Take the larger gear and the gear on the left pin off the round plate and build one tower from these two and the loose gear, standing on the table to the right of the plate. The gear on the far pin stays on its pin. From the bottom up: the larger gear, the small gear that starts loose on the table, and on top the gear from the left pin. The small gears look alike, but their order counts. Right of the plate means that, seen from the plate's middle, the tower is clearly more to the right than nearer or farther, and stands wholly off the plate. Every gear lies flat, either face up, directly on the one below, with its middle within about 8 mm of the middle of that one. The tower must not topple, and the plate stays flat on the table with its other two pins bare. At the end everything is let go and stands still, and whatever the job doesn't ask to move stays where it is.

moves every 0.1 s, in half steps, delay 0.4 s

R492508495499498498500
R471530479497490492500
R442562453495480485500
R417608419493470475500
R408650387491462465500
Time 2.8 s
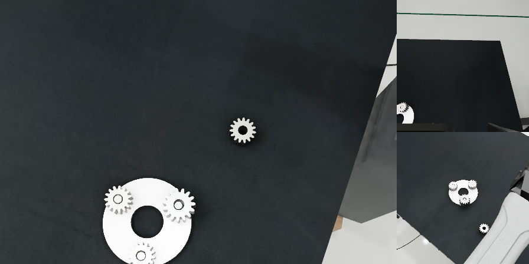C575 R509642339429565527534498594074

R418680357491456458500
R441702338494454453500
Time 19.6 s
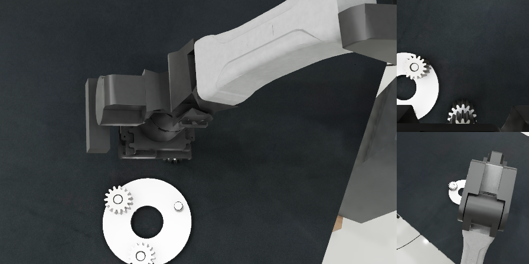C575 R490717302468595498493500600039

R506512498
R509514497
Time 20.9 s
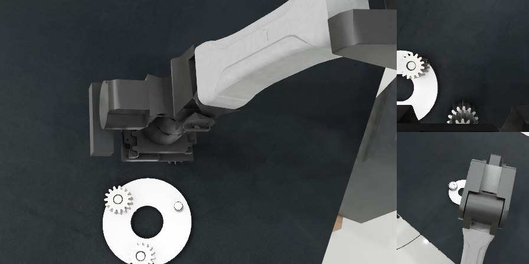C575 R490720301467595498493500600039

R502504499
R502504499499500498514
R502504499499500498514
R502504499499500498512
R503504501
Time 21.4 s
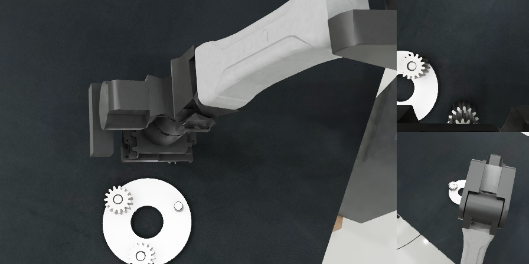C575 R490720301467594498493500600039

hold
hold
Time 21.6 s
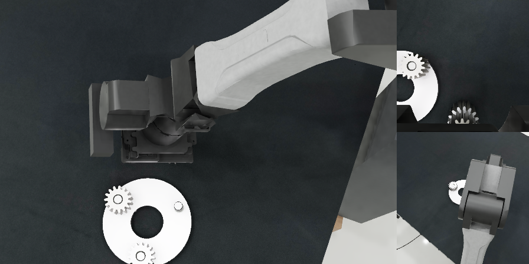C575 R490720301467594498493500600054

hold
R478462499500500511522
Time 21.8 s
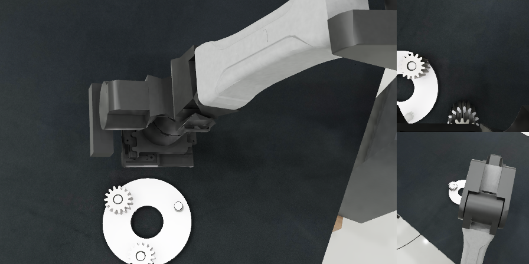C575 R490720301467594498493500600053

R456418497497500522522
R459388498498500524510
R459360498498500524500
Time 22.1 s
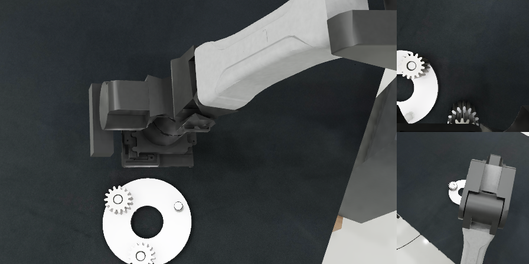C575 R491720301468595498493500600053

R460352468498492524500
R463358439497484522500
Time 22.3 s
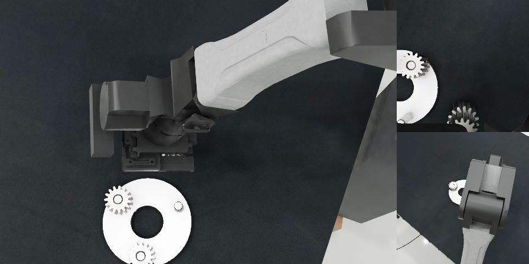C575 R491720301468595498493500600076

R472406417499478515500
R476450411499478509500
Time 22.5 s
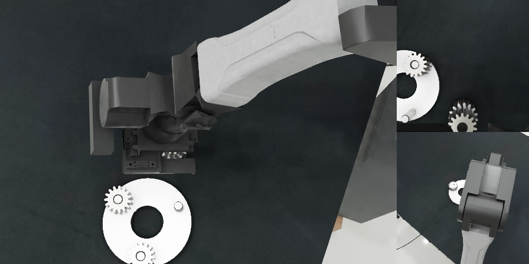C575 R491713301467594498493500600074

R482482417499478503500
R488494443500486500500
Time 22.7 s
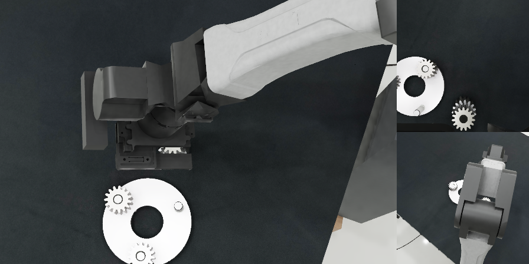C575 R489704298464593497490500599074

R492514443501486497500
R494522436502484495500
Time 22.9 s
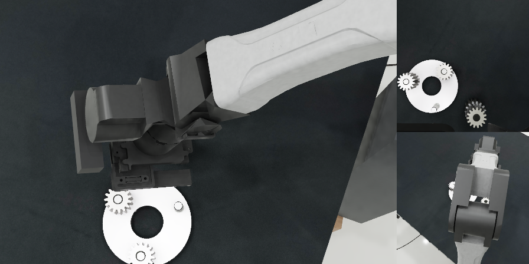C575 R488701292463593494484500599074

R492524424502482493500
R491516440501486496500
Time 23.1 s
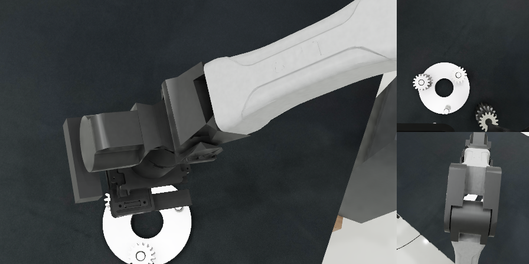C575 R487700284463593492477500597074

R490514450500488500500
R491512457500490500500
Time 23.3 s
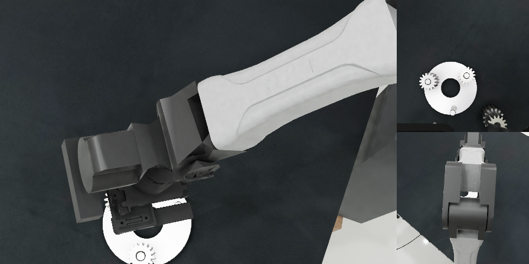C575 R487703280466594491473500596074

R489512459500492500500
R490512461500492500500
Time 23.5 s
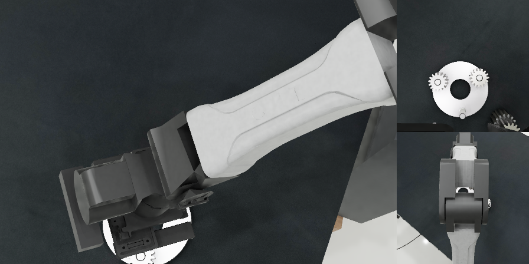C575 R488706273470595490467500594074

R492504471500494500500
R486502480
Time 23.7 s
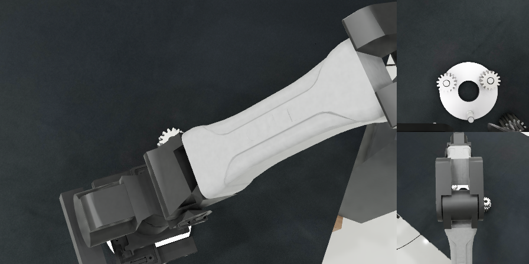C575 R488708270471595489465500594074

R480502486498498505500
R478502487498498507500
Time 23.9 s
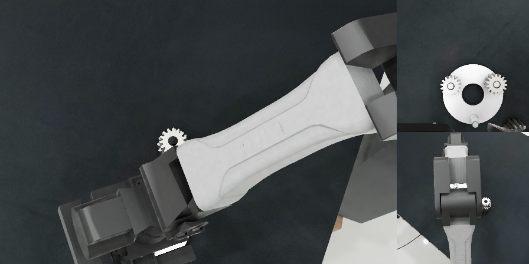C575 R488710267472596489463500593074

R477504485498498507500
R479504484498498507500
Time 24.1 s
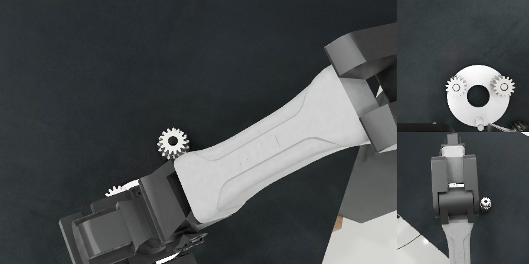C575 R488711266474596489461500592074

R475504484496498508500
R477498485498498507500
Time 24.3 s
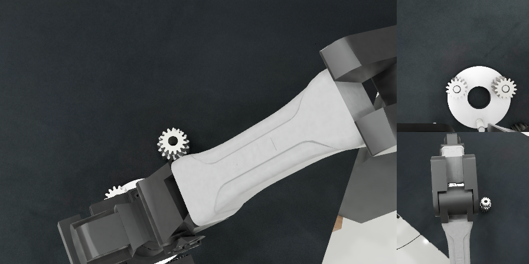C575 R487712265473596489461500592074

R481494488498500505500
R481490490498500505500
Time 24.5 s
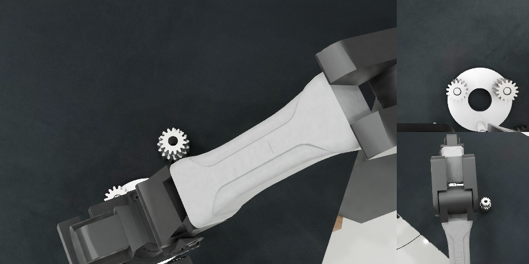C575 R487713265473596489461500592074

R484490491498500505500
R485490493
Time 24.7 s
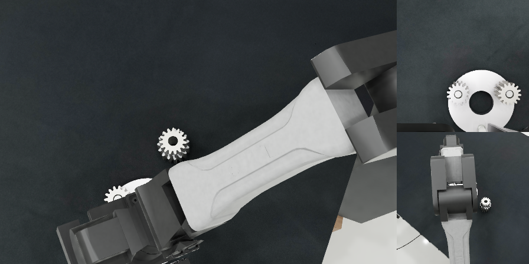C575 R486714264472595488461500592074

R486490492
R489492493
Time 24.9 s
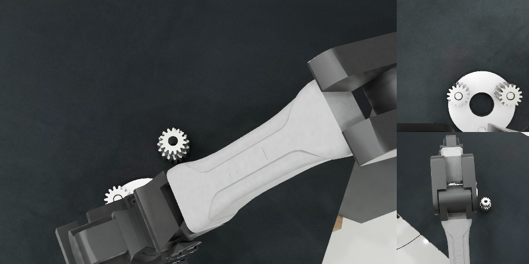C575 R486714264472595488461500592074

R492496496
R497498497
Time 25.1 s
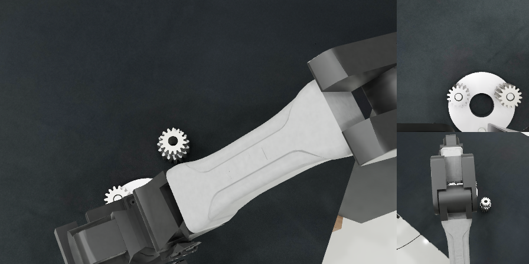C575 R486714264472595488461500592074

hold
hold
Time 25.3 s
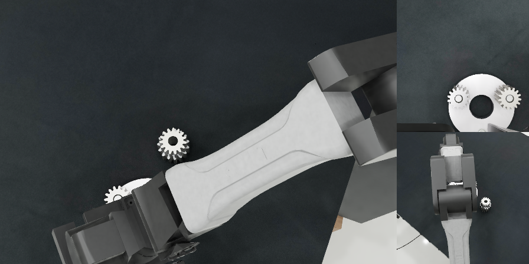C575 R485713263471595488461500592074

hold
hold
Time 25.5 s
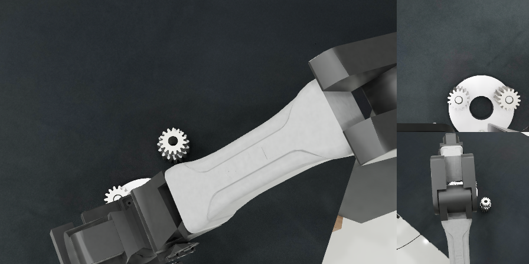C575 R484713263471595488461500592074

hold
R491522493501498502500
R484542485
R482560481
R486566484
R484552491
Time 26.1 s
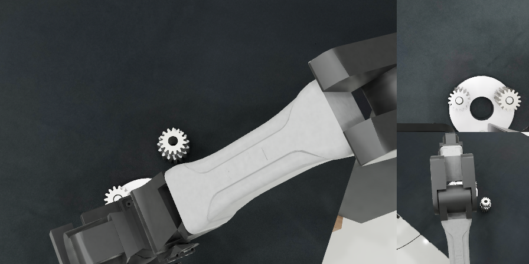C575 R483714262469594487461500592074

R485536495502498499500
R489514498501498502476
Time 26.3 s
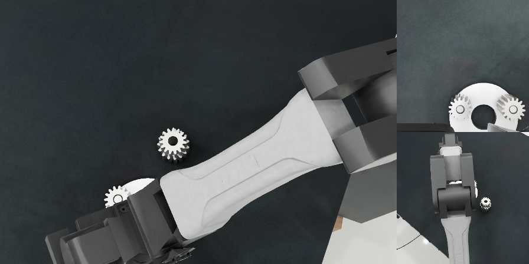C575 R482717261469594486460500592074

R492502501501500502476
R497498503501500502490
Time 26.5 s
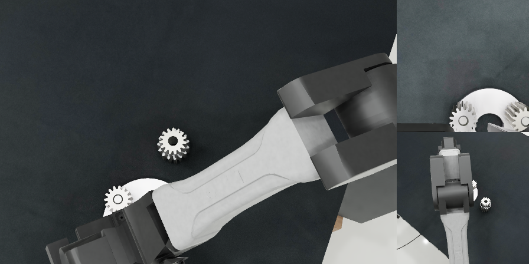C575 R481725259470595487459500591074

R498498501500498500508
hold
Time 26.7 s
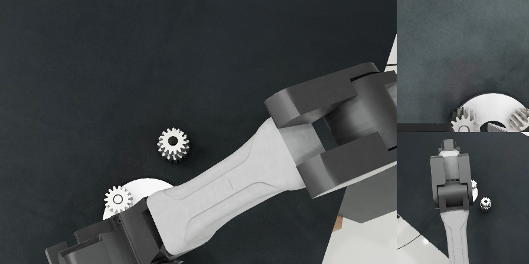C575 R480727259470595487459500591061

hold
R503500503
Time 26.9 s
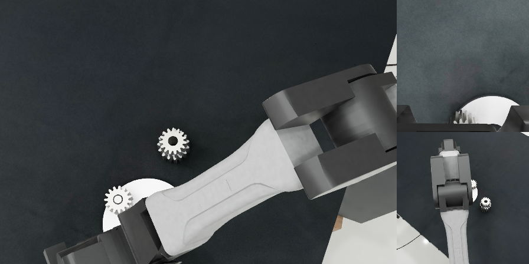C575 R479726259470594487460499591052

R503502503
R503502503
